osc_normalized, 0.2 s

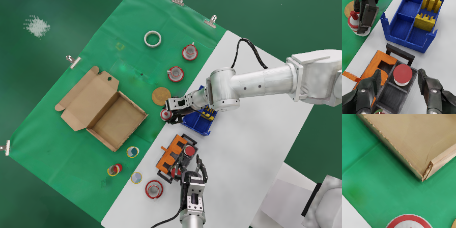R 485 -10 56, 35 34 -87, 70 -72 0, 58. L 298 97 165, 29 -56 -78, -89 -46 0, 53. Camera 402 84 886, 8 -13 -99, -83 -55 0

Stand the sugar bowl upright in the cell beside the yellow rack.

[-0.034, -0.011, 0.179, -0.002, 0.006, 0.078, 0.27, 0.126, 0.092, 0.005, 0.123, 0.030, -0.156, 0.08]
